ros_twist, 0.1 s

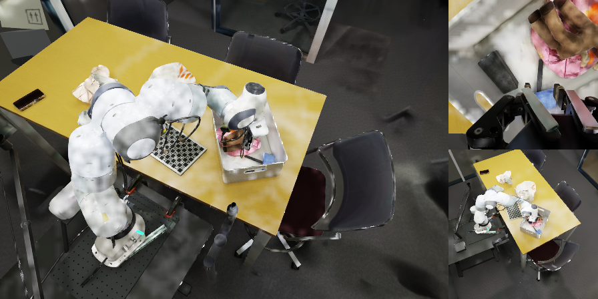R 555 -267 154, 2 -4 -100, 99 11 2, 36. Camera -62 -489 1123, 47 26 -84, 52 -86 2

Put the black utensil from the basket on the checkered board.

twist: {linear: {x: 0.010, y: -0.029, z: -0.176}, angular: {x: 0.01, y: 0.02, z: 0.01}}
gripper: {position: 0.036}
